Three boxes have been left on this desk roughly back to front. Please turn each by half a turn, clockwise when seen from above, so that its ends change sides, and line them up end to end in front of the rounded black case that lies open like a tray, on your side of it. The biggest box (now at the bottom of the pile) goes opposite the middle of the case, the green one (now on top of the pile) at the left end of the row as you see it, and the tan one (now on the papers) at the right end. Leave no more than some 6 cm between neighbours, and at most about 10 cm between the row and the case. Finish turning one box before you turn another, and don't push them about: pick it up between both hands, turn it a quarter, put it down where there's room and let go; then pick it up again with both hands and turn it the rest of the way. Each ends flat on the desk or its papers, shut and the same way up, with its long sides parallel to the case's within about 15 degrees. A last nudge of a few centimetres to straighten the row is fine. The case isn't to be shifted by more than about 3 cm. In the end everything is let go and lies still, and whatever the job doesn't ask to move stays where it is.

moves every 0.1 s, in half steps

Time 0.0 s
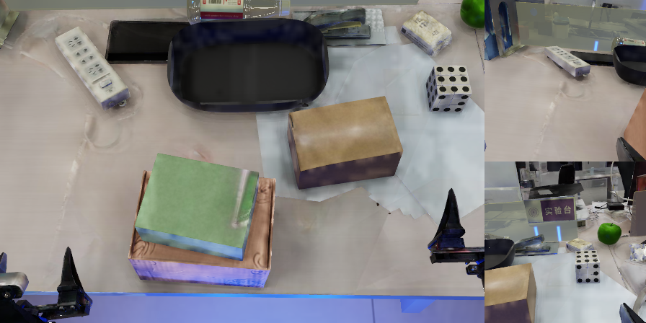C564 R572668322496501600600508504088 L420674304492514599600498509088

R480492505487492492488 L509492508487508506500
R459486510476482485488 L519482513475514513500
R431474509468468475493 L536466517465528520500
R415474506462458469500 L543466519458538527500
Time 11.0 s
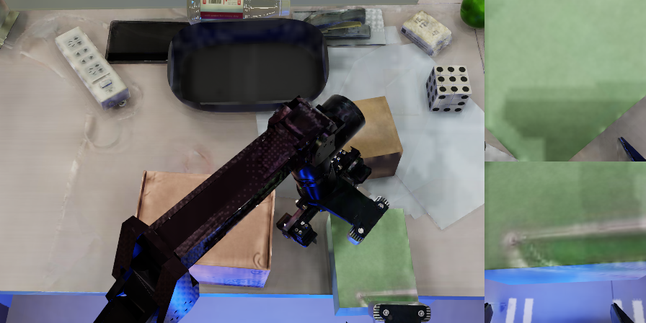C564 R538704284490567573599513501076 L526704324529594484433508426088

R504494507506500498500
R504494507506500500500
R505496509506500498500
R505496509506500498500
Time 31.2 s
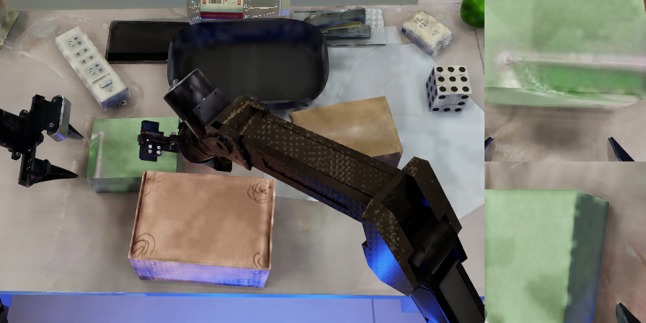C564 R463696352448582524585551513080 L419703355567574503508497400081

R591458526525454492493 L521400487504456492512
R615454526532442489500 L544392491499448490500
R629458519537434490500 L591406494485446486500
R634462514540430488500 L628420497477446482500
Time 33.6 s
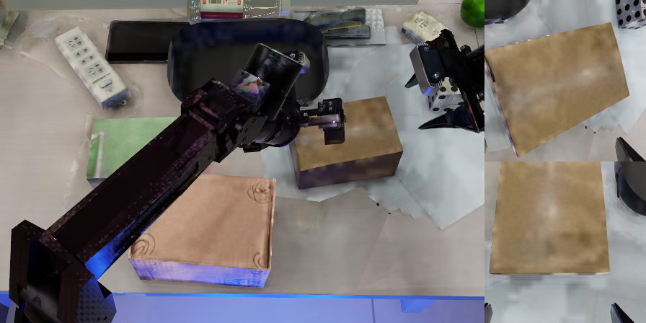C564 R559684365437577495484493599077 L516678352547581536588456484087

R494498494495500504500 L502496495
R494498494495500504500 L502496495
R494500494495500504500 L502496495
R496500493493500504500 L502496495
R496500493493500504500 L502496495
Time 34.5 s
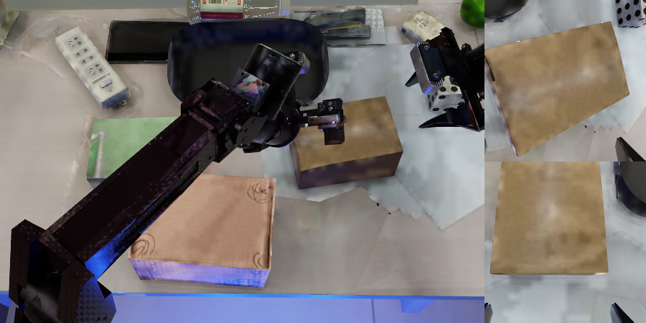C564 R559683365437577495484493598077 L516678351547581536588456484087

R494504494495500504500 L501496497
R494502494495500504500 L503496497
R494502494495500504500 L503496497
R496526493493502504500 L504520499
R495548491493502504500 L506544498500504500500
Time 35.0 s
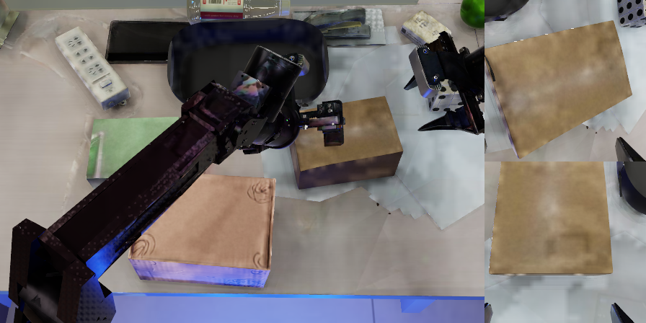C564 R559687365437577494484494599077 L516681351547581535588456484087

R494564494495502504500 L508564499
R490568497 L511572501
R491546499 L509554501
R489540498 L512542504
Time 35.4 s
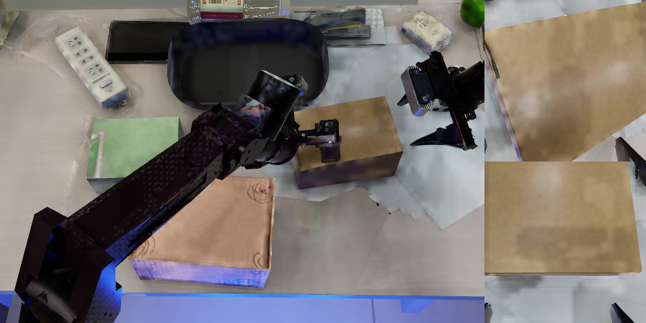C564 R558697365437577495484493598077 L517692351547581535588456484087

R485546494 L516540505
R467534490494500506500 L532532506501504497500
R454516488494500506500 L547514507501504496500
R444498485492500513500 L564480501506510487500
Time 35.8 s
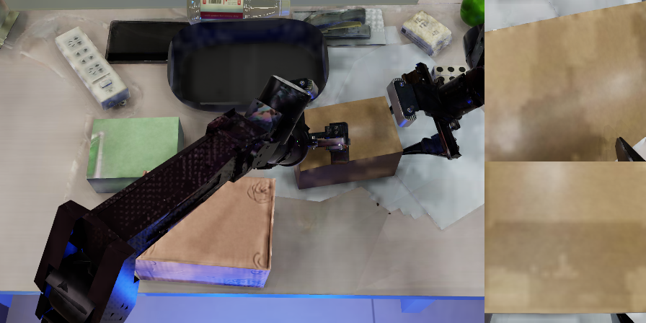C564 R554703363437577494483494598077 L521696353548580536588455482087

R445486483491500518500 L570464493508516480500
R450482483490500520500 L564466489506516479500
R449466481491500522500 L567450486507518478500
R446450478491500524500 L572432482507522477500
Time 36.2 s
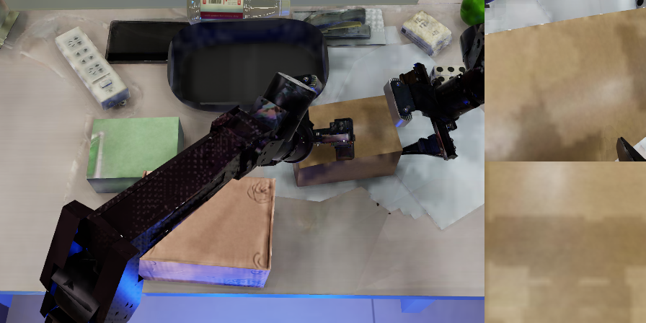C564 R554702364437578495485494599077 L522695355548579537588455482088

R453428461491510524500 L574414470507528477500
R459416442492520526500 L576406457505536477500
R463422428493530528500 L580414443503546478500
R466436425497536528500 L581422434500552477500
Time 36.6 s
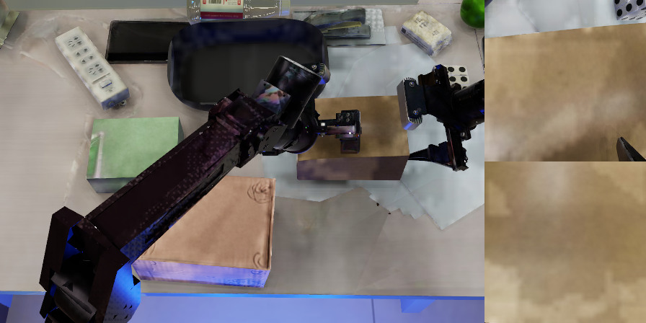C564 R556692355439579507502493600077 L524687353550580533586456475088

R464452426498538530500 L582440430499554477500
R466458431501538529500 L580450426499554477500
R464464436503538528500 L579464422494556477500
R463468441503538527500 L578472419492556477500
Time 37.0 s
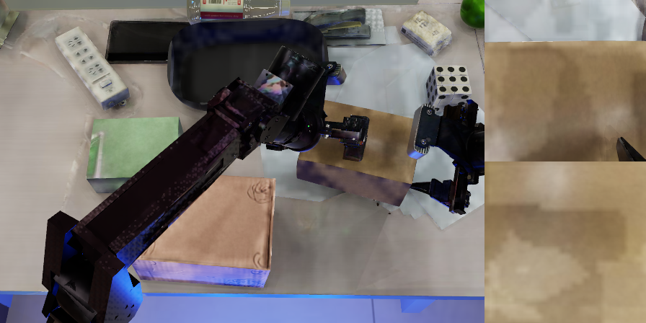C564 R557688341442577526531491595077 L527682348555580524580456460088

R460472446505536526500 L575478415488556479500
R459472448508536523500 L571482410487554479500
R457474453510534522500 L565488406485554480500
R454474459510536522500 L562490403482554479500
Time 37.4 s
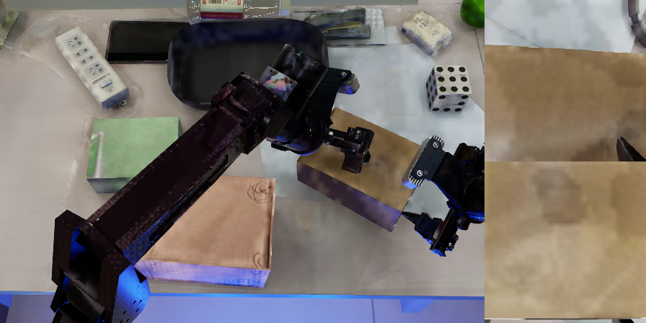C564 R555688328451575544556489582077 L529683344558580513572457446088

R452474466512536521500 L559492400480552479500
R452472472512538521500 L556492398476552481500
R448470478512538521500 L551492396474552479500
R447470482512540521500 L547494391472550480500
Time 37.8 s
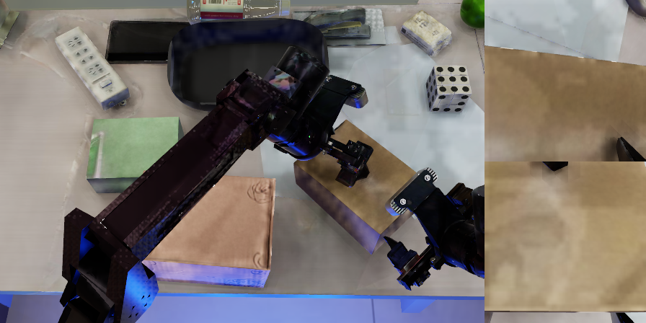C564 R550689318462574556575489566077 L529685340557582503563458435088

R445474483512542523500 L543494390471548478500
R444474485511546526500 L541494391470546481500
R442480486508548525500 L537498390468546481500
R444486483508550523500 L530500388466544482500
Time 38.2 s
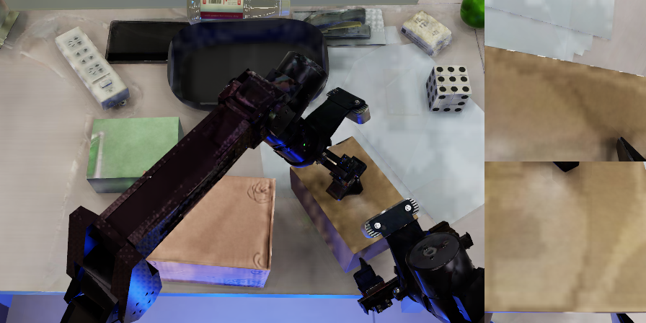C564 R541691309474574562588492547077 L527688336556583493553458426088

R442492484508552518500 L526500390466544480500
R444498485510554516500 L521502389466542480500
R448500490513552513500 L518502392466540480500
R454500497517548511500 L515500396466536482500
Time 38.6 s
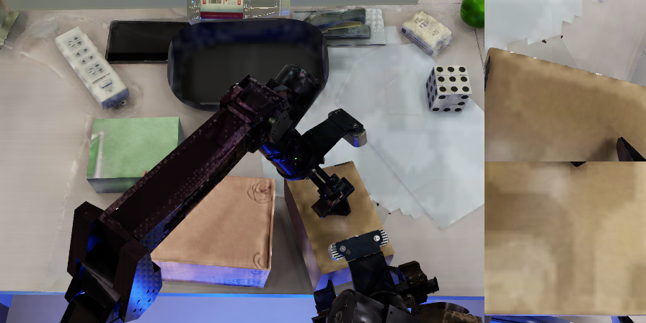C564 R532697300488576564596493526077 L525694330553583482540457419088

R464500506520542508500 L515500402466532482500
R471500514522536507500 L513502407465526484500
R485496524525528504500 L515500415466520486500
R496490531526520502500 L517500418466516488500
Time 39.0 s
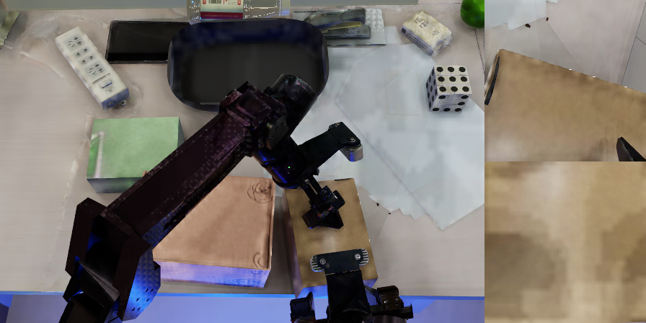C564 R526703296496578563599494513077 L523696327553581476531455416088

R501486529523514500500 L515504438473510490500
R505486526521510499500 L514504455478508493500
R507488514518508498500 L509504478485504494500
R509492508514506497500 L506502492490504495500
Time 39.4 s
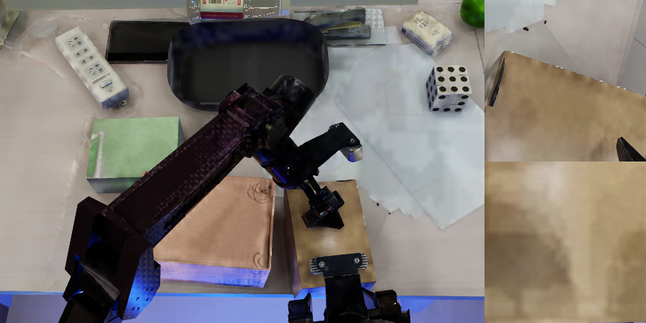C564 R526703296497577564599495510077 L524697327555580476530454416088

R511496501509504495500 L503502503494502496500
R509500497504502494500 L499502509499502496500
R510496492504502494500 L496496512
R509494489 L494492513
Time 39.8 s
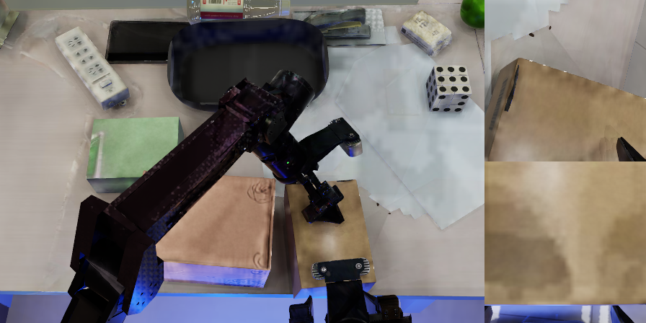C564 R526703294498576565599495509077 L524696330556579476529454416088

R511492488502502495500 L490494508
R509492490502502495500 L492496503
R510492492502502495500 L494496502
R509492490505502496500 L494494502
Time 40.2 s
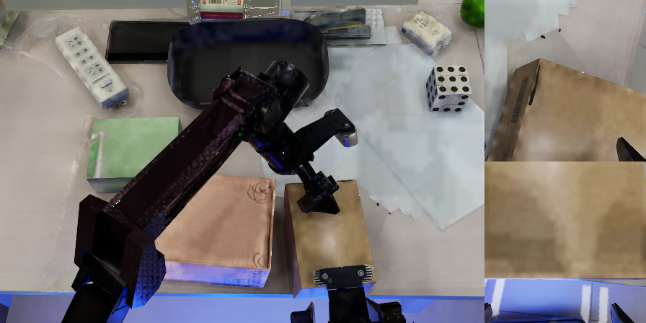C564 R527701291498576565599495509077 L522695333556580476529455416088

R509494490505502496500 L492494503495502498500
R508494497505502496500 L497496497495502498500
R508496504504502494500 L499500492495502498500
R506496504504502494500 L502500489495502498500
